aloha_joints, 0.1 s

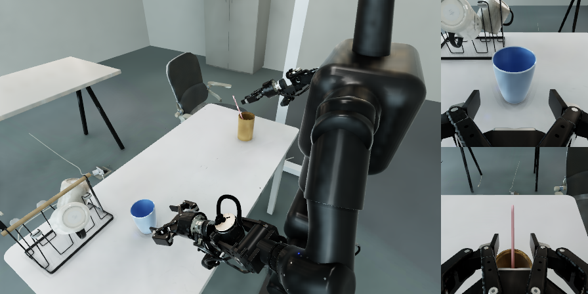R joints 4 -46 70 103 71 -23 16, 441 -332 206, 82 13 -56, 10 -99 -9, 49. L joints 11 26 -66 -90 -46 -3 -17, 393 343 106, 91 1 -42, 1 -100 0, 88. Camera 5 635 736, 40 -68 -61, -86 -51 0
[0.197, 0.450, -1.148, -1.575, -0.794, -0.044, -0.290, 1.00, 0.067, -0.803, 1.226, 1.791, 1.245, -0.403, 0.284, 0.56]

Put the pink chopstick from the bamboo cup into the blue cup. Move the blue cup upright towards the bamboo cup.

[0.090, 0.399, -1.137, -1.455, -0.804, -0.031, -0.263, 1.00, 0.139, -0.754, 1.182, 1.709, 1.212, -0.409, 0.262, 0.55]
